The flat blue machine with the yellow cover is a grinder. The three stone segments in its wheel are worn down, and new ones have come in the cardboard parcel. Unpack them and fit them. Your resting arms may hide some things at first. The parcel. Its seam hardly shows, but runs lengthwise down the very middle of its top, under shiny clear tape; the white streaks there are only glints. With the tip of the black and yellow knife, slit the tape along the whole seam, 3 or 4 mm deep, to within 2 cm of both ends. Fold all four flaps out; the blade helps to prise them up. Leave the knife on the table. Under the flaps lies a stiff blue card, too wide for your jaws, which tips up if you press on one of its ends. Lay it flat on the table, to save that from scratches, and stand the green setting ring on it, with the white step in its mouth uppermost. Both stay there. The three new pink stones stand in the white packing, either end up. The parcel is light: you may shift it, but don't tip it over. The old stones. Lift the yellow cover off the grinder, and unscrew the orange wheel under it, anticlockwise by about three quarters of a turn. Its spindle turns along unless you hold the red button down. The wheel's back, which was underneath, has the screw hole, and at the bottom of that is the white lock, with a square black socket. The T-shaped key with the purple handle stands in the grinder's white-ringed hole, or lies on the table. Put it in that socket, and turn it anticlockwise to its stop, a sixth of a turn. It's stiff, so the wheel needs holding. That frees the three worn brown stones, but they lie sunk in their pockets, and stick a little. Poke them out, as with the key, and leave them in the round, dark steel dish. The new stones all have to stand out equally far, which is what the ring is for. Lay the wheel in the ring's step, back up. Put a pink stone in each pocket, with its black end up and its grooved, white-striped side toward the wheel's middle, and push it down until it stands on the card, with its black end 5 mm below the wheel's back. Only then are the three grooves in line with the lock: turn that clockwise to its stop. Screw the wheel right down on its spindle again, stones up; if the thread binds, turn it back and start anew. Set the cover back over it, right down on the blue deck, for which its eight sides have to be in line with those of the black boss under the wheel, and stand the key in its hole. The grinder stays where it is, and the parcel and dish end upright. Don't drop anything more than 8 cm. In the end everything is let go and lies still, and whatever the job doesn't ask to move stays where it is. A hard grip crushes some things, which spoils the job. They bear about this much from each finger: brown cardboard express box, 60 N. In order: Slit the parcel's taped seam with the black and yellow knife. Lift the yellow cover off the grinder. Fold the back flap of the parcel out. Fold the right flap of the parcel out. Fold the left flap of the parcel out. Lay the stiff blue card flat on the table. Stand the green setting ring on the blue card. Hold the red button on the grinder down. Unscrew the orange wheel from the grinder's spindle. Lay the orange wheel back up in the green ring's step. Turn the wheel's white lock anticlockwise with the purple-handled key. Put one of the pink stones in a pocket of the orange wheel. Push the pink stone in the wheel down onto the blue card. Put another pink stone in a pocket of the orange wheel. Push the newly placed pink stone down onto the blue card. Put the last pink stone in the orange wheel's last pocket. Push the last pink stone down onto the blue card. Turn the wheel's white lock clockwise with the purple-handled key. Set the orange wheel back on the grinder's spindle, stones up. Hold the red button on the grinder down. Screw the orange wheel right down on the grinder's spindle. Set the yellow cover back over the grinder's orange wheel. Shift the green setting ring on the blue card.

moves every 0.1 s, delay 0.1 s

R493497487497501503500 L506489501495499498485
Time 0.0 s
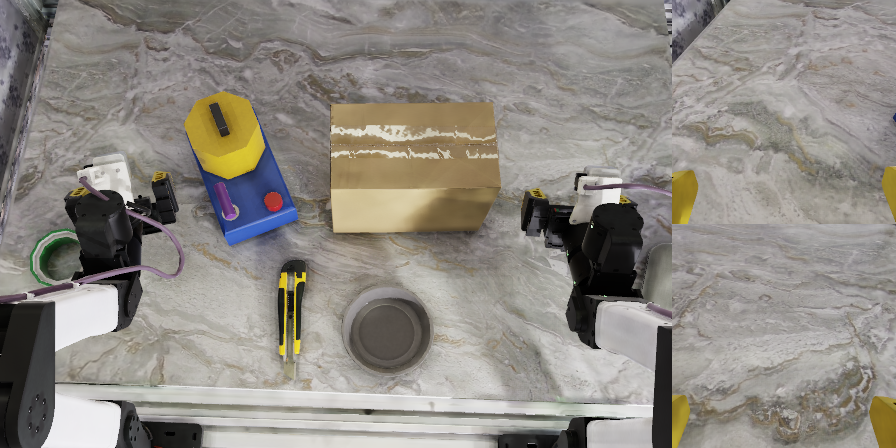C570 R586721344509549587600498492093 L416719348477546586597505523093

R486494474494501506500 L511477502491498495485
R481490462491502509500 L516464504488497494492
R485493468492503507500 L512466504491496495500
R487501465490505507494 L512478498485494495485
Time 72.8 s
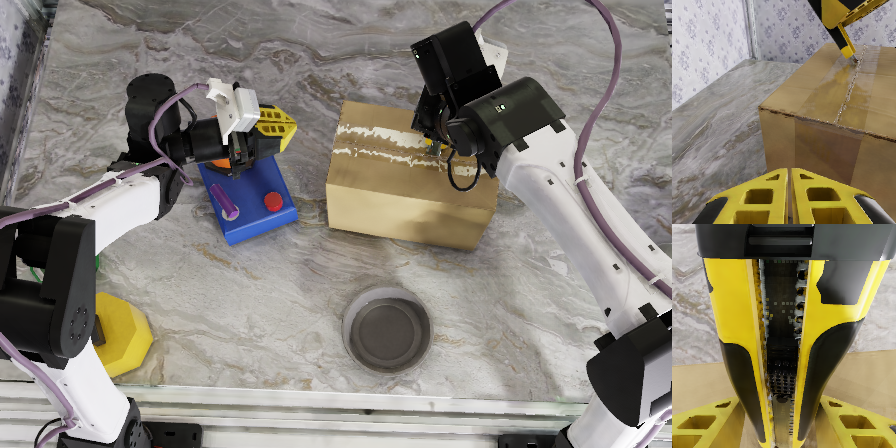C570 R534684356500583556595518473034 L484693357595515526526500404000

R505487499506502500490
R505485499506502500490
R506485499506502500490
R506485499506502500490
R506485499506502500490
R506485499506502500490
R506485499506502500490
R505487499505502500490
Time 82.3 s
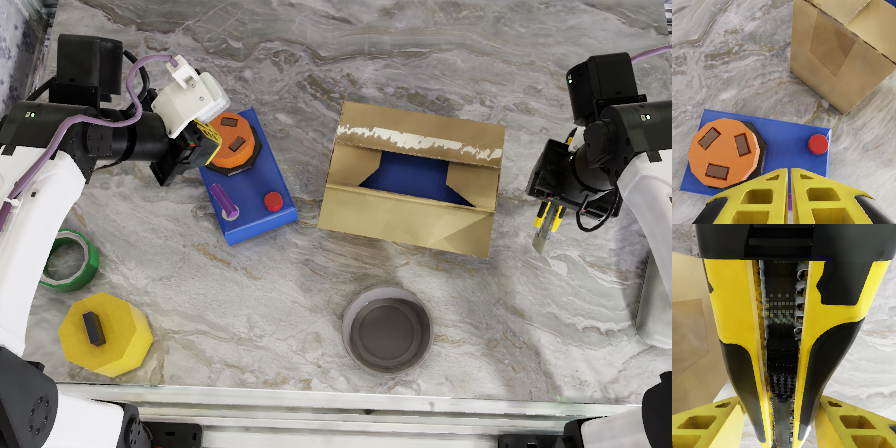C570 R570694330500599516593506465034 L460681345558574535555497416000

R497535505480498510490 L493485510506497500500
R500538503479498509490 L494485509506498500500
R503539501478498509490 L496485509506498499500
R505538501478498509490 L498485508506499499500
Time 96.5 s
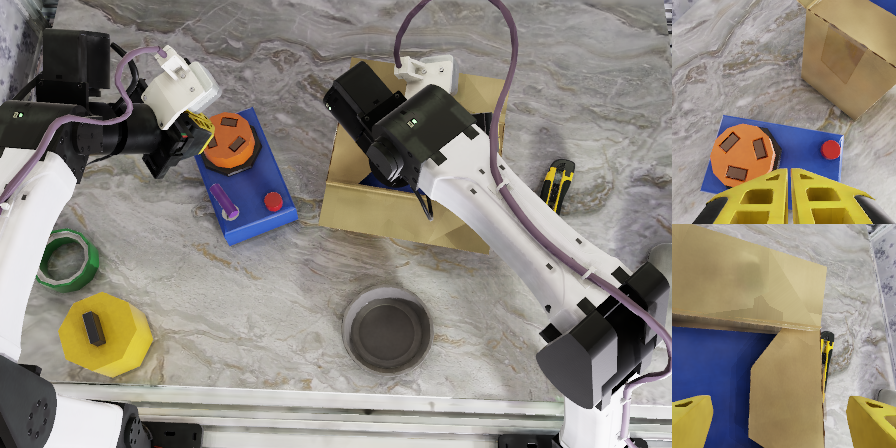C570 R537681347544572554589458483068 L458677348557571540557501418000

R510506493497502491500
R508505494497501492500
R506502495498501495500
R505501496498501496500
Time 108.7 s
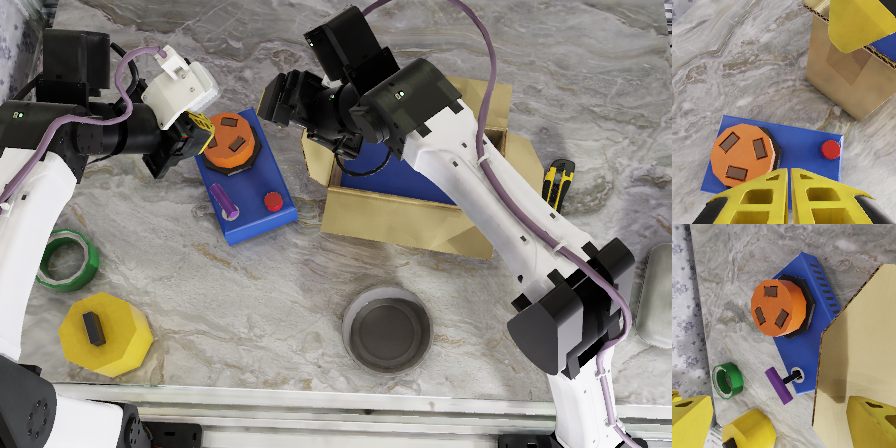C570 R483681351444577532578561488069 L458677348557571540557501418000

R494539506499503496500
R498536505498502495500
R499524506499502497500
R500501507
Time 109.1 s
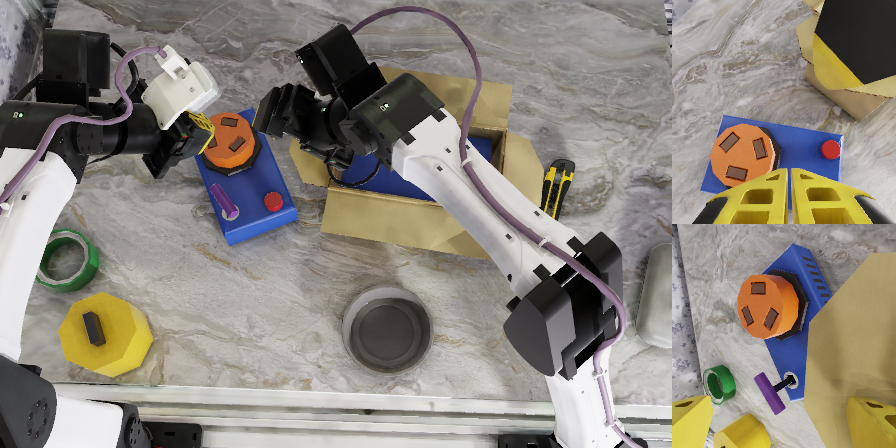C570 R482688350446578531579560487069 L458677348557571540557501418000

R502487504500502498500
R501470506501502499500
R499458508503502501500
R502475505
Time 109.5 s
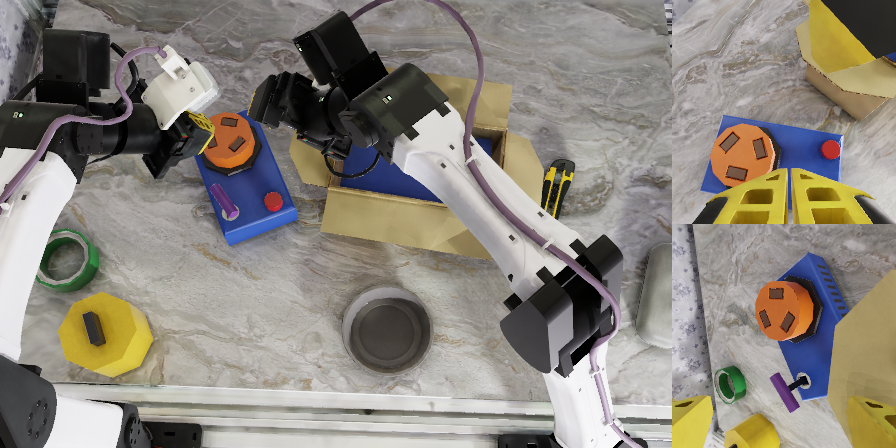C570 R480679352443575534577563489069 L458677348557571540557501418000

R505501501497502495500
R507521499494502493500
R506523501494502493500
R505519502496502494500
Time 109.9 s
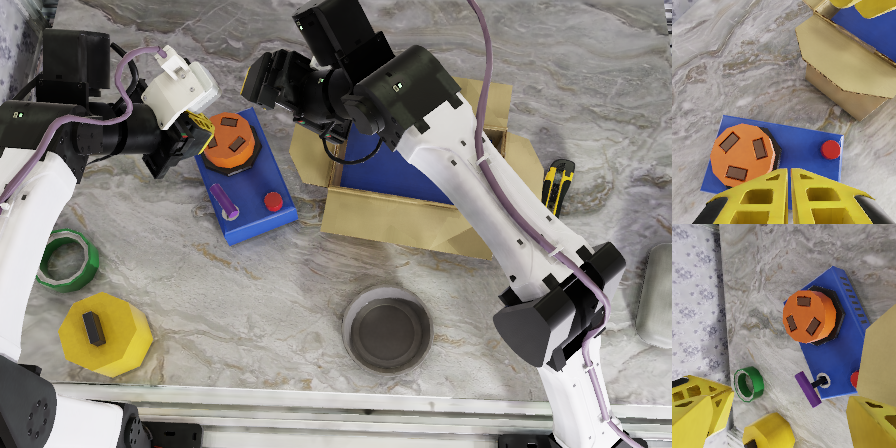C570 R480672352441573536575565491069 L458677348557571540557501418000

R504517503497502495500
R503513503498502496500
R502506503
R502499502
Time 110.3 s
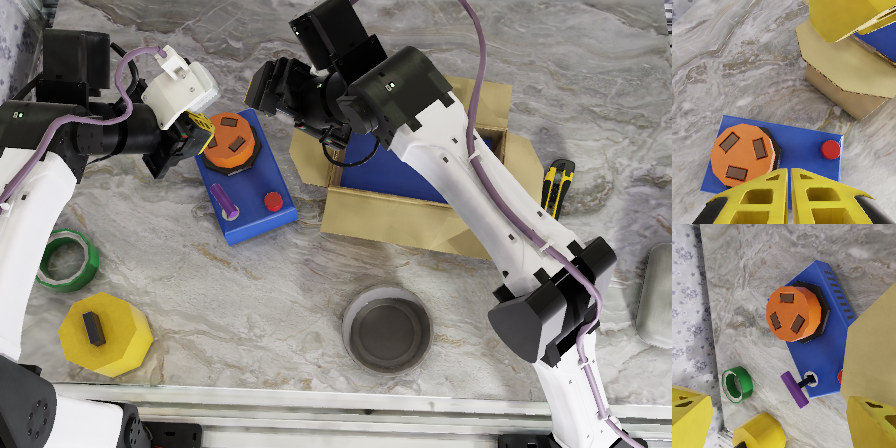C570 R481677352445577533578561488069 L458677348557571540557501418000

R501496502
R500496501
R500497501
R500498500
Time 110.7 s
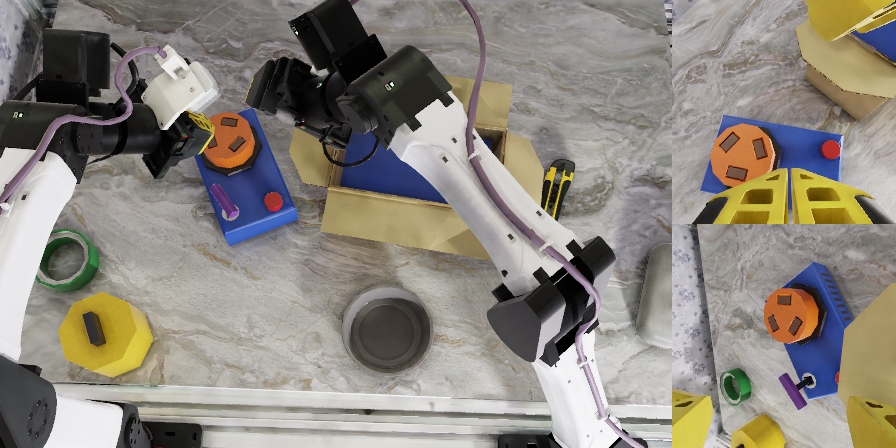C570 R481677353446577534578561488069 L458677348557571540557501418000

hold
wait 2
R513502500498507499492 L512501499492496498514
R525505500495515498492 L524502498485493495508
R536506499494521496486 L533501499480490493510
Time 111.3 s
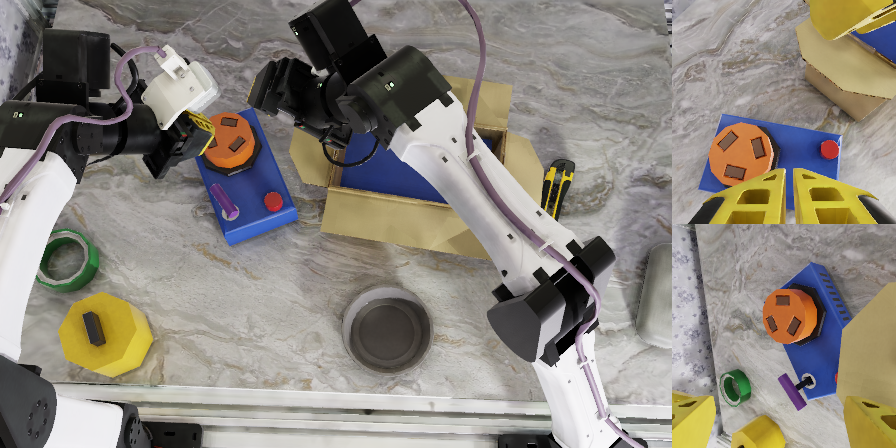C570 R482679352448579533579559484063 L459677347557572540558498419006

R542495500496524498490 L539502500477488493500
R546485502498526499485 L538504500475486493510
R549485503498528499490 L536504501475485493507
R549489503498528498485 L536503501475484493511
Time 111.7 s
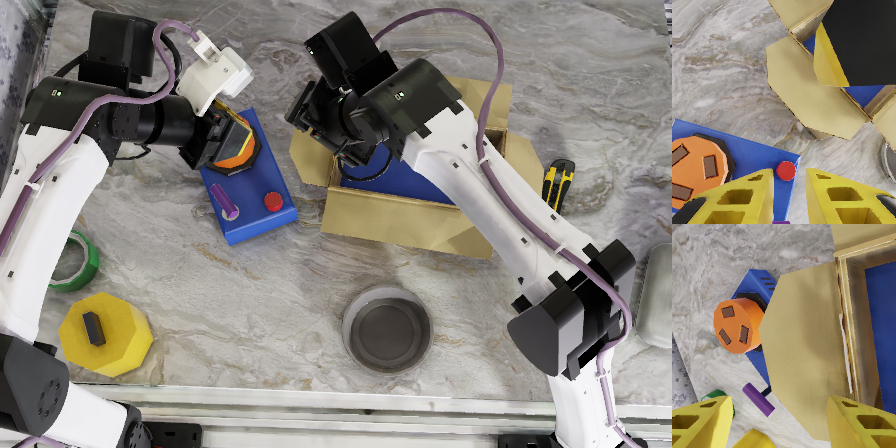C570 R493684350461585536577552462045 L471676347560574530564478426016

R549497500496528496490 L537503501475484493508
R550500498495528495485 L538503502475484493511
R552501496493528494490 L539503502475485492507
R554501494493528494485 L539503502476485492510
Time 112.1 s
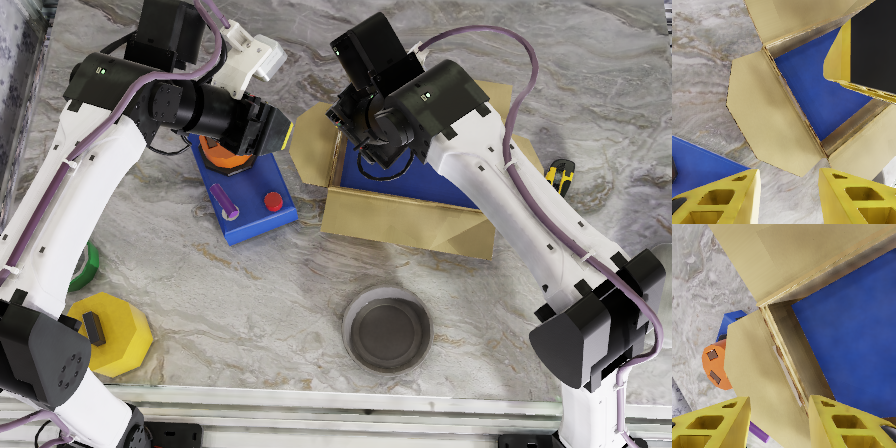C570 R504684351474588540566547442026 L482676347562575521570458442030

R555501493493528494490 L541502502476486491506
R556502491493528493488 L543501501476486490505
R555501490492528493493 L545500500476487489500
R555501489492527493490 L545501499475487490500
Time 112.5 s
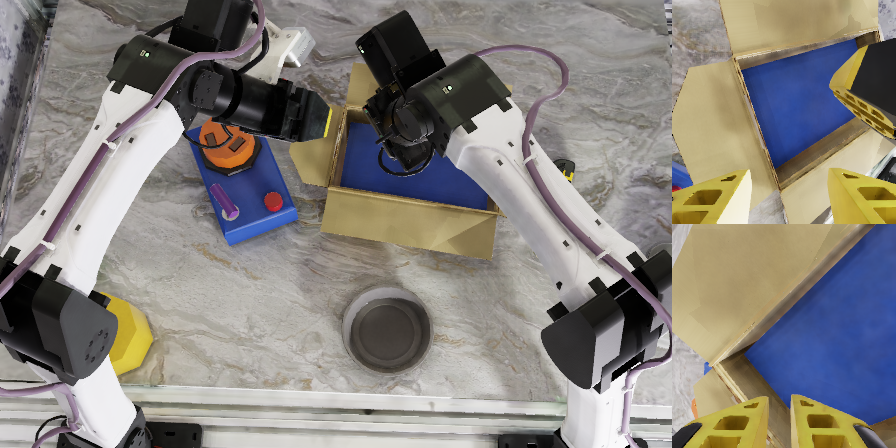C570 R517687352488591539550539423007 L494676348565575515573443462038

R555502488492527493495 L545501498474487490500
R553501491493527494500 L533501498480491492500
R551500493494528494500 L520503497487494495500
R545503495496525495500 L510502497492497497500
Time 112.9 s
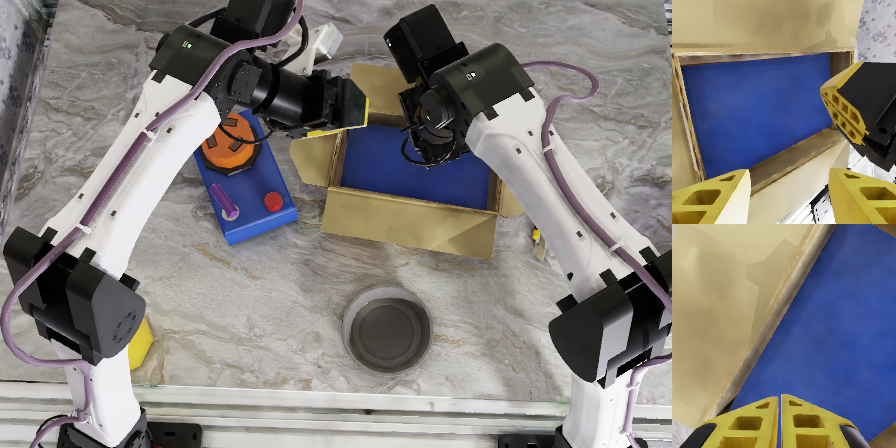C570 R530688352501594535530533410000 L504676348569571508572432483038

R539506498498523496500 L508502499495499498500
R528517497499515497500 L508502499497501499500
R520527495498510497500 L507502499
R514531494499505498500 L507503499
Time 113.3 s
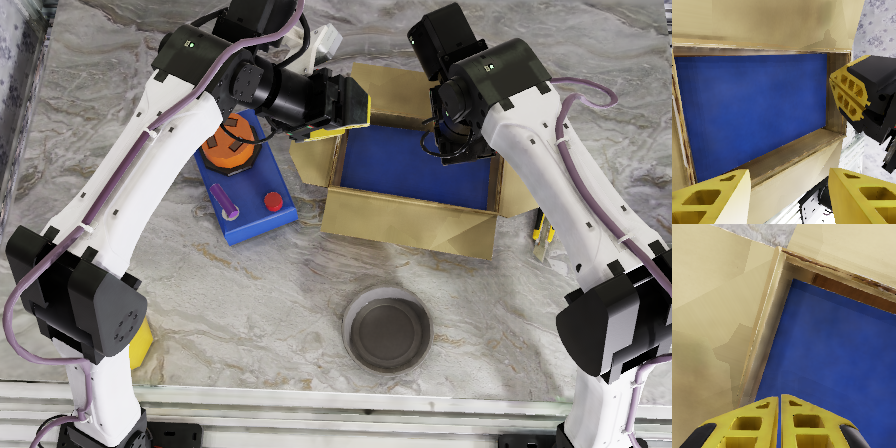C570 R539693352510595530513528405000 L505675348570571507571431488038

R509523498502503499500 L505504498
R507512500504503500500 L504502499
R507504500504502500500
R508500498503502500500
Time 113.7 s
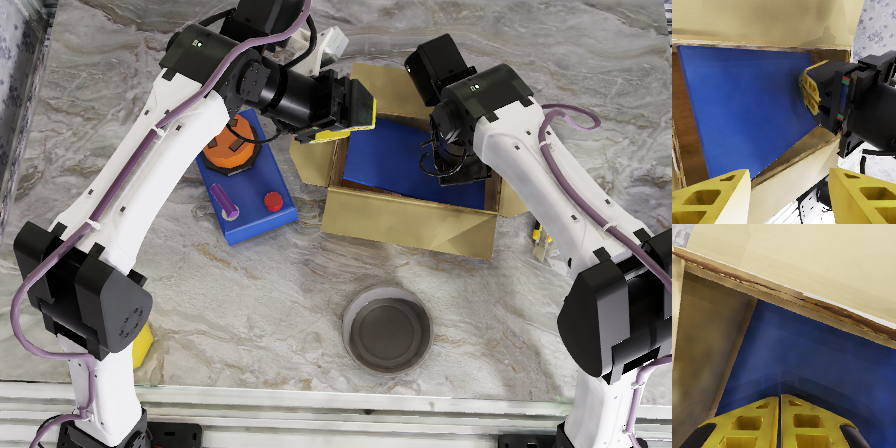C570 R540704350513596525512524404000 L506676347570571505571430488038

R509501497503502499500
R509503497502502499500
R508503497503502499500
R508502498503501500500
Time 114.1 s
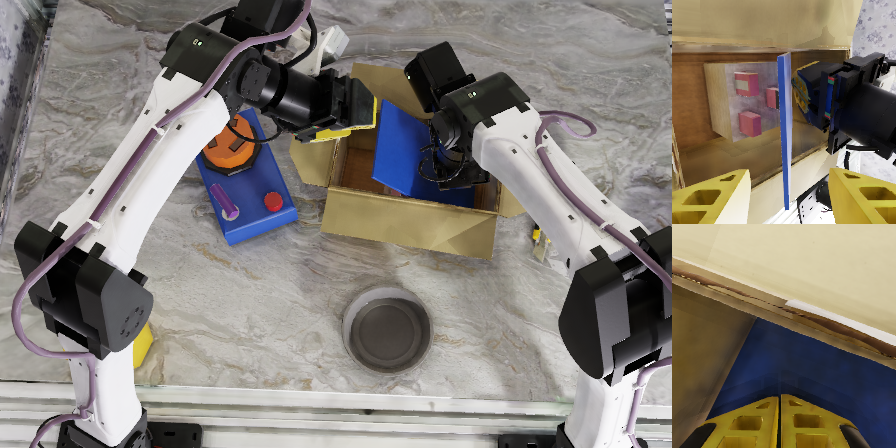C570 R540708350513596526511524404000 L507676347570571505571430488038

R508500498503501500500
R507498499503501500500
R506500499
R505501498
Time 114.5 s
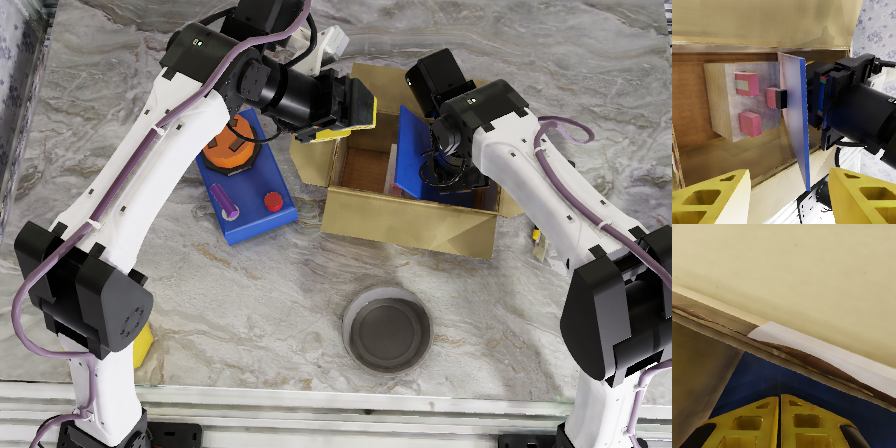C570 R541710350513596526511525404000 L507676347570571505571430488038

R505501498
R504499497
R503498497
R503498496
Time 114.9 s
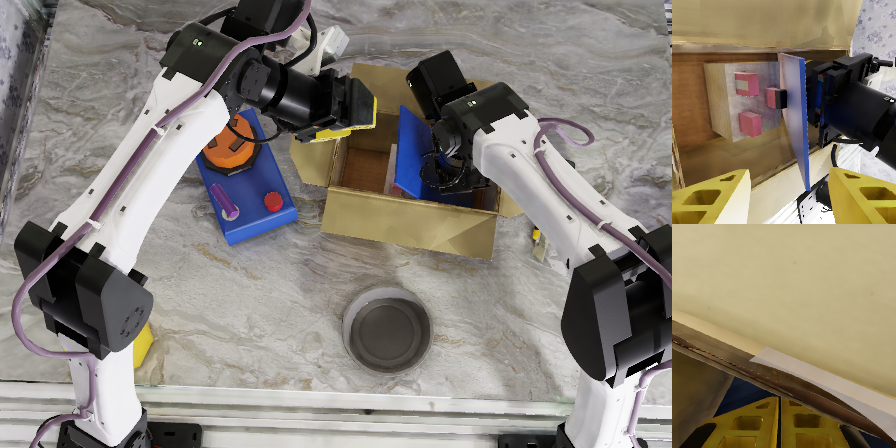C570 R542710350514595527511526404000 L507676347570571505571430488038

R503497496
R503498496
R502497497
R502497497
R501497498
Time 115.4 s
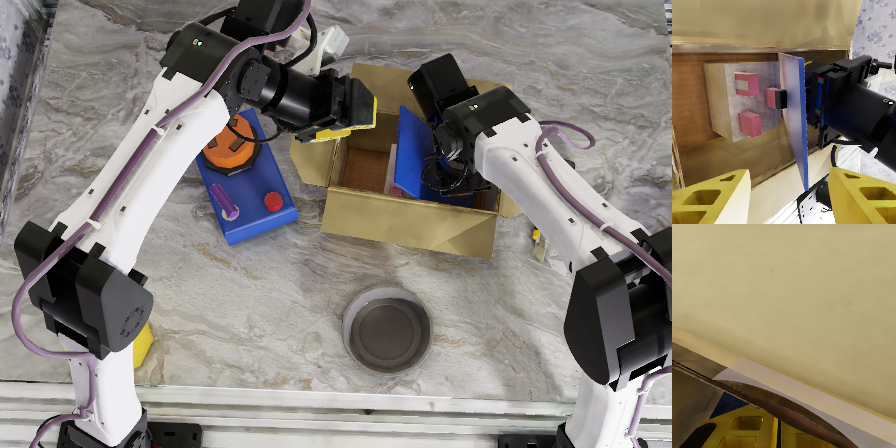C570 R542711350514595528510527404000 L507676347570571505571430488038

R501497498
R501498499
hold
hold
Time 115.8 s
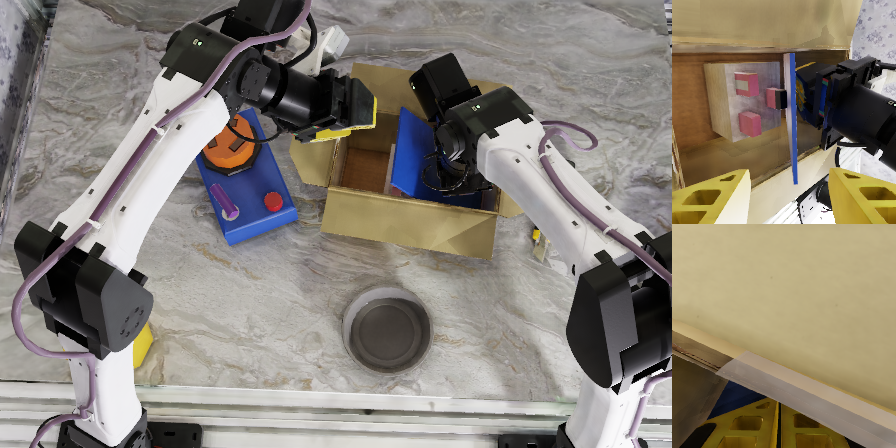C570 R542710350514595529510528404000 L507676347570571505571430488038

hold
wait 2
R504484490495500498500
R509467481491500496500
R508449488495500497500
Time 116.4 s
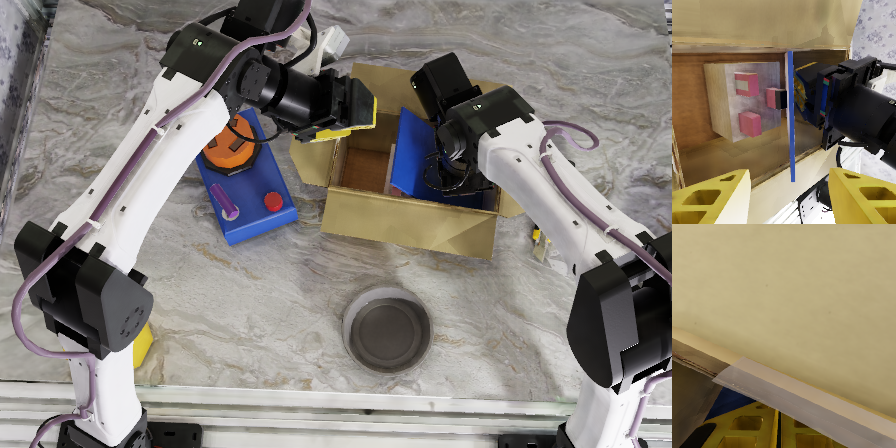C570 R543709349514595527510526404000 L507676347570571505571430488038

R507440497500500499500
R520453493
R532466486
R538477480496499497500
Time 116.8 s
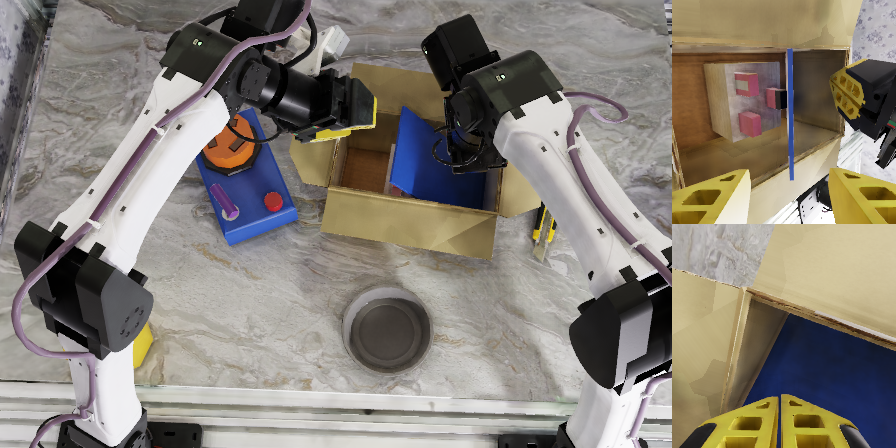C570 R545692350512595530508529405000 L507676347570571505571430488038

R528485483496498498500
R522491484496497498500
R518496487495496498500
R518498488495497498500
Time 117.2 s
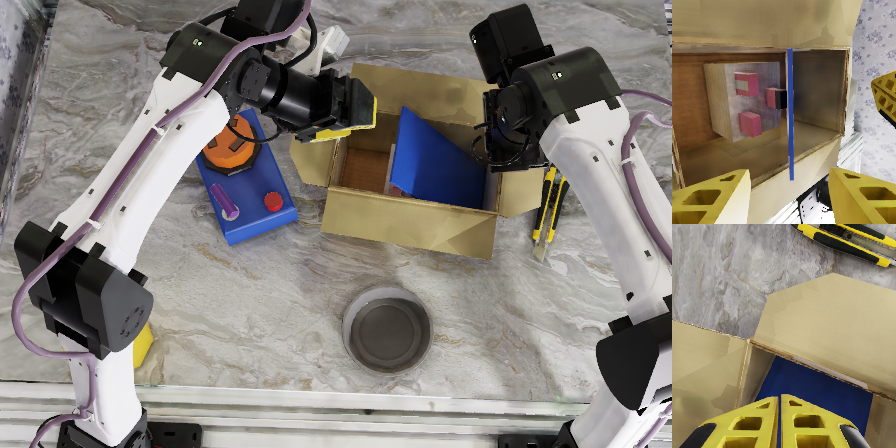C570 R554685347512594531507530405000 L507676347570571505571430488038

R517497489496497498500
R513496489497497498500
R510497490497497498500
R509498491497497498500
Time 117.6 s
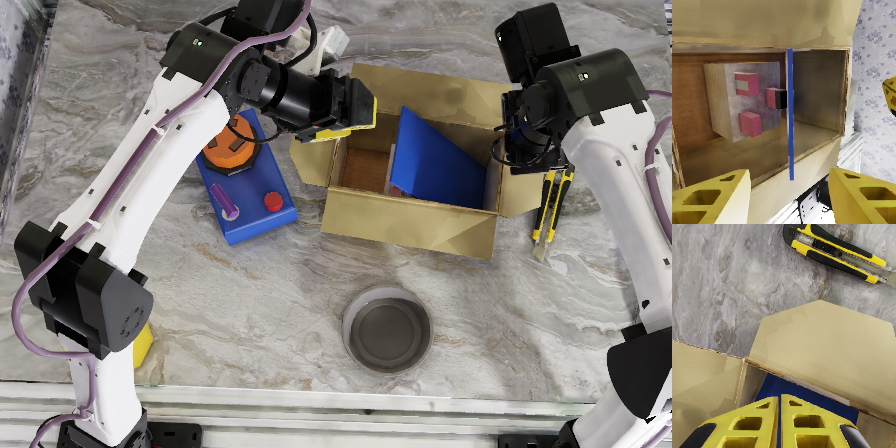C570 R558683345512594531507530405000 L507676347570571505571430488038

R510499492496497498500
R510499491496498498500
R509499492497498498500
R506499492497498498500
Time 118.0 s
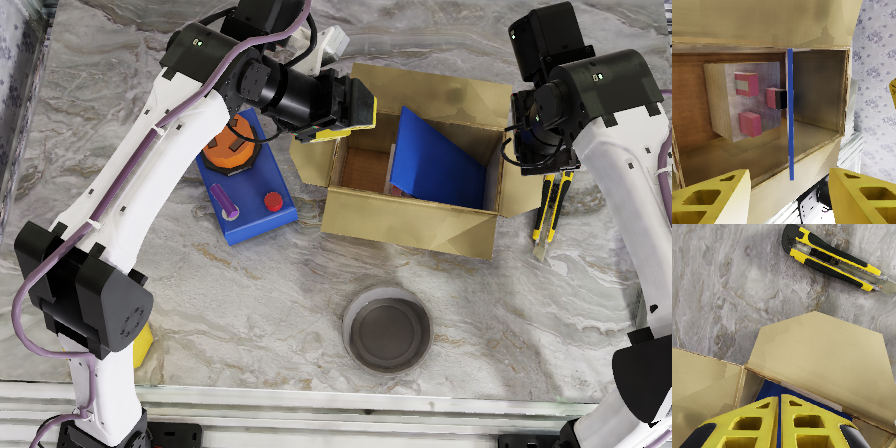C570 R561682344512594531508530405000 L507676347570571505571430488038

R504500493497498498500
R503502494497498498500
R502503494497498498500
R502503494497498499500
R502502495497498499500
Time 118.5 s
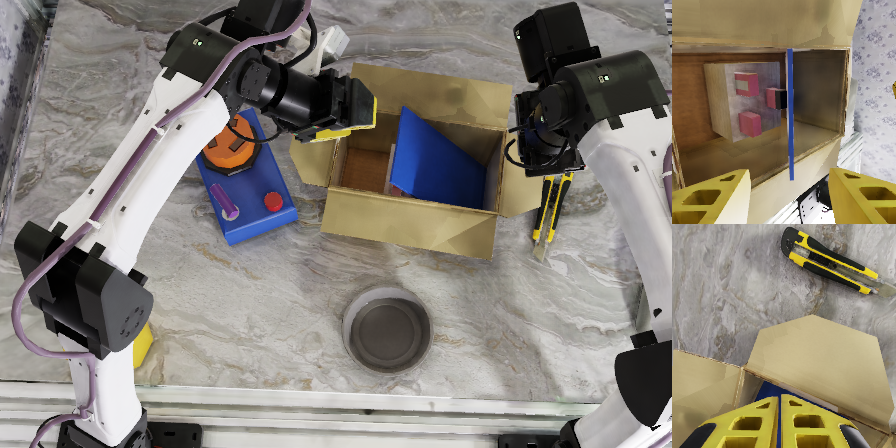C570 R562682344513594531508530405000 L507676347570571505571430488038

R502501495498499499500
R502501496
R501500498
hold
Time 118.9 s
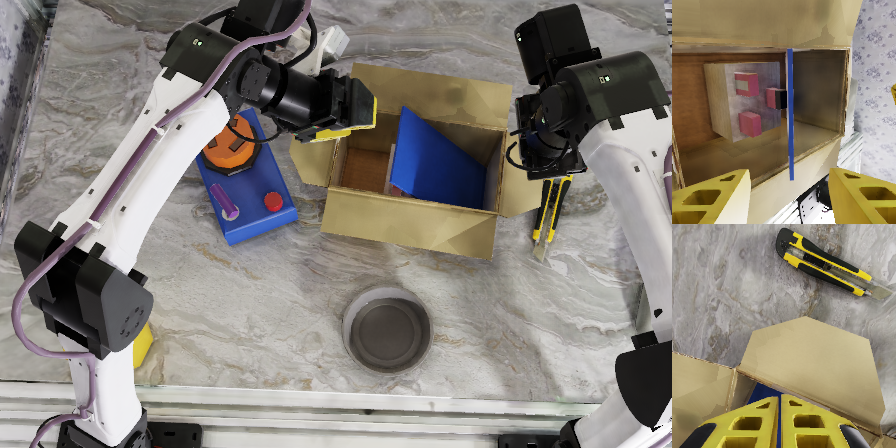C570 R562682343513595529509528404000 L507676347570571505571430488038

hold
hold
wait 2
L510507501502499499500
L520513503503499499500
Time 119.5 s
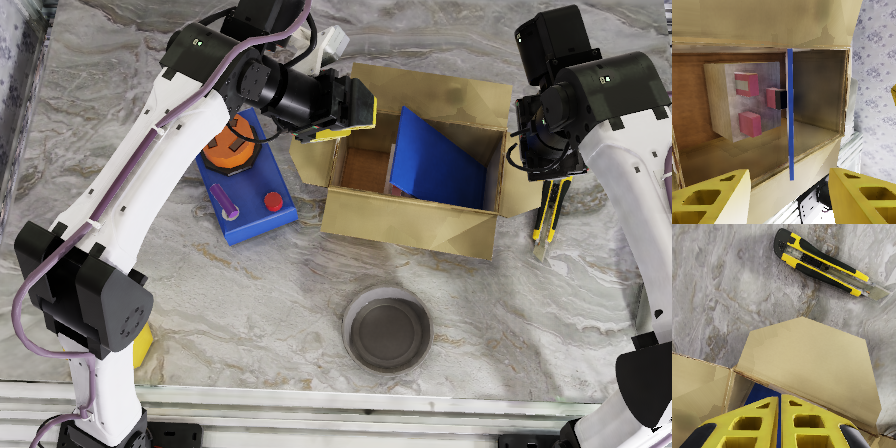C570 R562682342513595529510528404000 L507676348571571505571430488038

L528521502503499500500
L529522502503499500500
L521519505502498500500
L515520507501497500500
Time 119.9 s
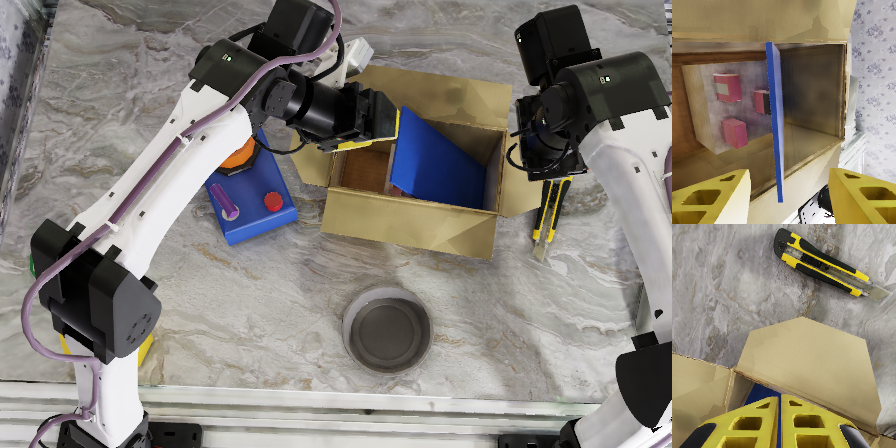C570 R562682342513595529510528404000 L513680346571570505570430485038

L512519508501496500500
L512518507501497500500
L511516505
L509515505
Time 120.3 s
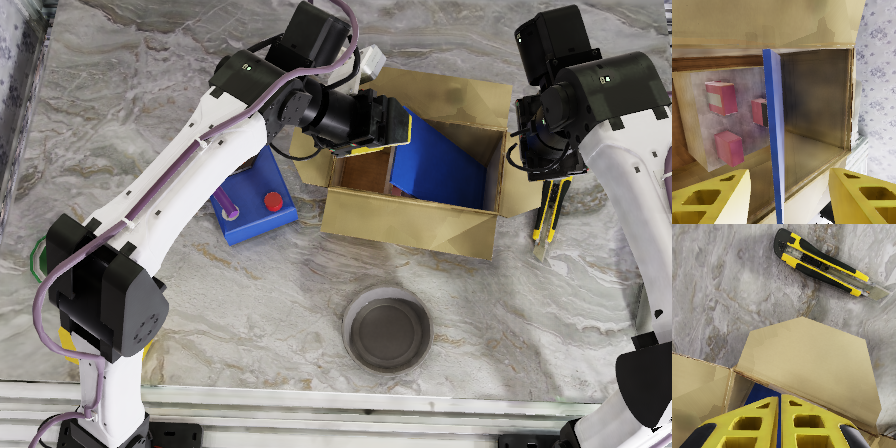C570 R562682342513595529510528404000 L518684346571570506570431485038

L507514504500497501500
L507514503499497501500
L507516502499497502500
L507516502499498501500
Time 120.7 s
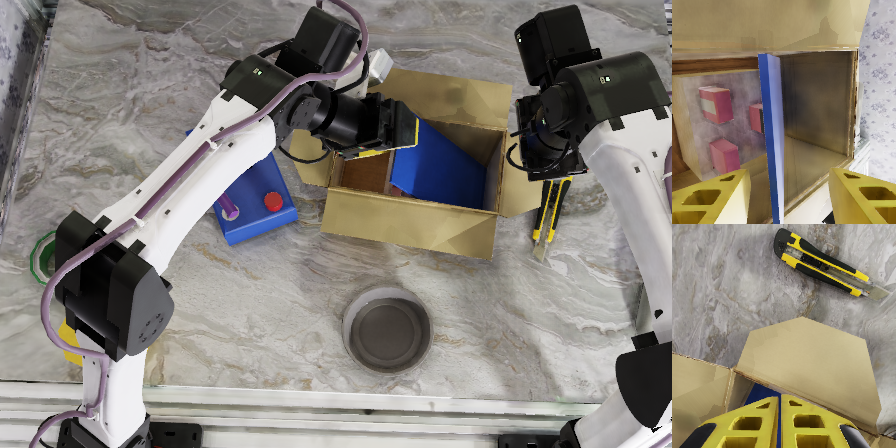C570 R562682342513595529510528404000 L520686346571571506571431485038

L505515503
L503512503
L502510503
L501509502
